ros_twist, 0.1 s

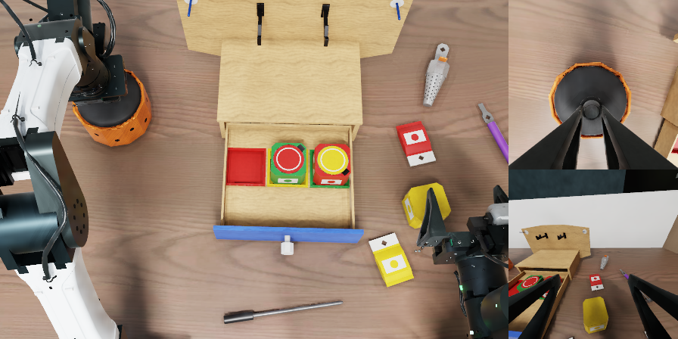R 242 -245 193, 100 5 -7, 5 -100 -2, 91. L 459 307 98, 25 4 -97, 13 -99 0, 25. Camera 11 34 915, 35 2 -94, 1 -100 -2

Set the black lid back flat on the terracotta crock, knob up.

right_twist: {linear: {x: 0.000, y: 0.000, z: 0.000}, angular: {x: 0.00, y: 0.00, z: 0.00}}
right_gripper: {position: 0.091}
left_twist: {linear: {x: 0.000, y: 0.000, z: 0.000}, angular: {x: 0.00, y: 0.05, z: 0.00}}
left_gripper: {position: 0.000}
